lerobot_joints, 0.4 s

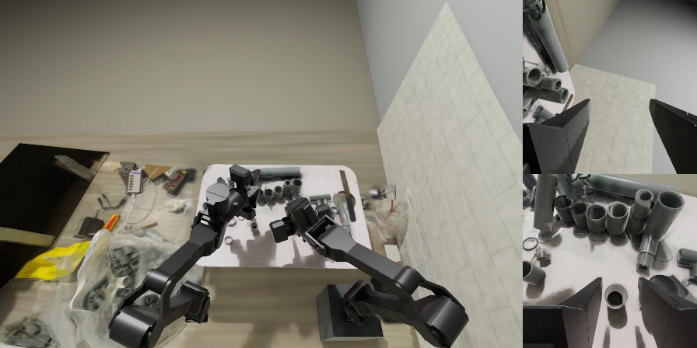R joints 40 67 32 -13 13 15, 262 -61 80, 65 24 -73, 35 -94 0, 32. L joints -22 68 28 28 14 -98, 334 49 192, 79 -58 -20, 27 4 96, 53. Camera -114 30 914, 54 1 -84, 0 -100 -2
{"right_j1.pos": 40.3, "right_j2.pos": 67.4, "right_j3.pos": 32.5, "right_j4.pos": -13.4, "right_j5.pos": 13.4, "right_j6.pos": 15.0, "right_grip.pos": 38, "left_j1.pos": -22.3, "left_j2.pos": 68.0, "left_j3.pos": 28.4, "left_j4.pos": 27.9, "left_j5.pos": 13.6, "left_j6.pos": -98.2, "left_grip.pos": 62}

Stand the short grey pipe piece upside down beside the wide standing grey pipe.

{"right_j1.pos": 40.0, "right_j2.pos": 66.7, "right_j3.pos": 34.7, "right_j4.pos": -16.2, "right_j5.pos": 13.2, "right_j6.pos": 14.7, "right_grip.pos": 39, "left_j1.pos": -22.3, "left_j2.pos": 68.0, "left_j3.pos": 28.4, "left_j4.pos": 27.9, "left_j5.pos": 13.6, "left_j6.pos": -98.2, "left_grip.pos": 63}
